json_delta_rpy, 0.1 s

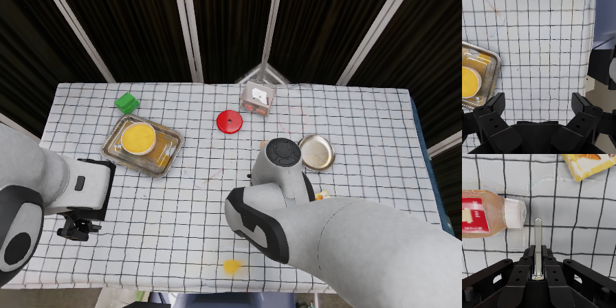R 441 -106 57, -1 4 -100, -100 -6 1, 8. L 332 248 308, 2 -1 -100, -100 -1 -1, 85. Camera 245 -22 853, 37 1 -93, 6 -100 1

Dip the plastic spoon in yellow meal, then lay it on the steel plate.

{"right": {"grip": 0.00}}
